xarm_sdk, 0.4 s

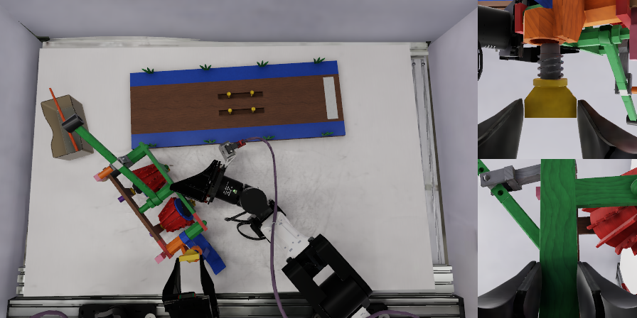R 341 132 130, 37 92 10, -3 12 -99, 28. L 176 87 205, 67 10 -74, -12 99 2, 39. Camera 310 -6 841, 13 -1 -99, 0 -100 1
right.set_servo_cartesian([341.1, 131.8, 130.2, -84.2, 4.1, -21.4])
right.set_gripper_position(280)
left.set_servo_cartesian([175.8, 87.5, 205.3, 178.2, 42.5, -174.5])
left.set_gripper_position(388)

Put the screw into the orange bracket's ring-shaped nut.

right.set_servo_cartesian([340.5, 131.7, 95.9, -87.1, 5.8, -21.7])
right.set_gripper_position(3)
left.set_servo_cartesian([175.8, 87.7, 200.3, 180.4, 42.4, -173.0])
left.set_gripper_position(0)
